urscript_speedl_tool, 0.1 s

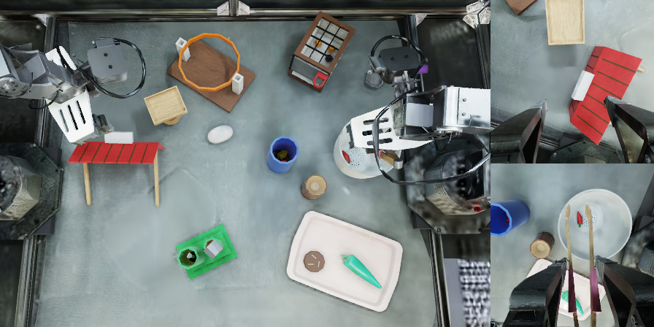R 235 636 177, -5 99 14, 99 3 16, 27. L -248 663 238, 24 97 10, 39 0 -92, 64. Camera 845, 2 98 21, 100 -2 0

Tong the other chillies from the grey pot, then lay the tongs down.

speedl(in_tool([-0.001, 0.005, 0.009, -0.01, -0.12, -0.01]), a=5) # right
rq_move(155) # right
speedl(in_tool([0.000, 0.000, 0.000, 0.00, 0.00, 0.00]), a=5) # left
rq_move(0) # left
